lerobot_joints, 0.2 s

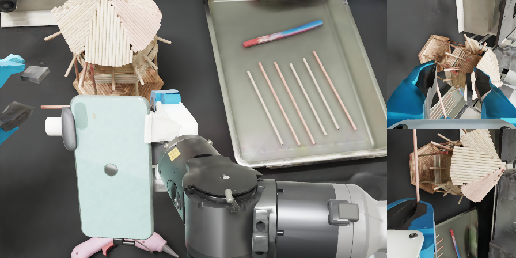R joints 78 80 -63 -46 66 139, 271 -29 171, 72 6 -69, 69 -8 72, 3. L joints -1 51 -49 -17 48 62, 304 138 199, 66 -36 -65, 65 -17 75, 29. Camera 5 32 697, 39 -18 -90, -19 -98 11
{"right_j1.pos": 78.3, "right_j2.pos": 80.3, "right_j3.pos": -63.3, "right_j4.pos": -45.6, "right_j5.pos": 66.1, "right_j6.pos": 139.4, "right_grip.pos": 3, "left_j1.pos": -1.3, "left_j2.pos": 51.4, "left_j3.pos": -49.4, "left_j4.pos": -16.7, "left_j5.pos": 47.7, "left_j6.pos": 61.6, "left_grip.pos": 25}

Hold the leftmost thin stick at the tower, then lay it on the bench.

{"right_j1.pos": 78.6, "right_j2.pos": 80.2, "right_j3.pos": -64.7, "right_j4.pos": -47.5, "right_j5.pos": 67.7, "right_j6.pos": 140.0, "right_grip.pos": 0, "left_j1.pos": -0.8, "left_j2.pos": 49.6, "left_j3.pos": -49.9, "left_j4.pos": -18.7, "left_j5.pos": 50.6, "left_j6.pos": 60.0, "left_grip.pos": 24}
